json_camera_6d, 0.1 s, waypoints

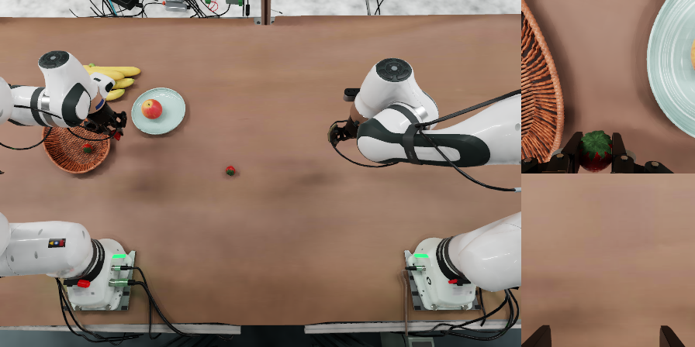R 273 -90 959, 1 34 94, 100 -1 -1, 89. L -494 -140 1064, -1 37 93, 95 -29 12, 28. Camera 1024, -1 -35 -94
{"right": {"position": [0.273, -0.090, 0.959], "rotation": [-0.010, -0.940, 0.342, 1.000, -0.014, -0.010], "gripper": 0.089}, "left": {"position": [-0.494, -0.140, 1.064], "rotation": [-0.312, -0.885, 0.346, 0.950, -0.287, 0.120], "gripper": 0.028}}

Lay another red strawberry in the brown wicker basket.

{"right": {"position": [0.273, -0.089, 0.959], "rotation": [-0.013, -0.938, 0.348, 1.000, -0.016, -0.007], "gripper": 0.089}, "left": {"position": [-0.554, -0.146, 1.063], "rotation": [-0.276, -0.900, 0.338, 0.961, -0.263, 0.083], "gripper": 0.001}}
